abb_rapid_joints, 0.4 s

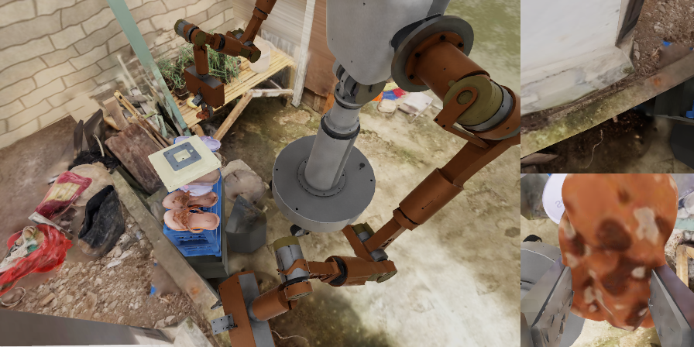R joints 133 -97 -91 -96 11 122 -1, 505 -186 480, 10 9 -99, 44 -90 -4, 28. L joints 52 83 -100 -100 -12 97 -6, 674 527 560, 56 -5 -82, -8 -100 1, 83. Base. Camera 601 585 1300, -19 -47 -86, -93 37 0
T_ROB_R: MoveAbsJ [133.2,-96.6,-90.6,-95.9,10.8,122.5,-0.7], vmax, fine, tool0;
T_ROB_R: g_MoveTo 28.2;
T_ROB_L: MoveAbsJ [52.2,82.5,-100.5,-100.3,-12.4,97.4,-5.5], vmax, fine, tool0;
T_ROB_L: g_MoveTo 83.2;
Set_base [0.0,0.0,0.0];

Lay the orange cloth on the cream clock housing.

T_ROB_R: MoveAbsJ [146.2,-100.3,-90.4,-78.7,8.7,118.2,3.3], vmax, fine, tool0;
T_ROB_R: g_MoveTo 23.3;
T_ROB_L: g_MoveTo 84.0;
Set_base [0.0,0.1,0.0];
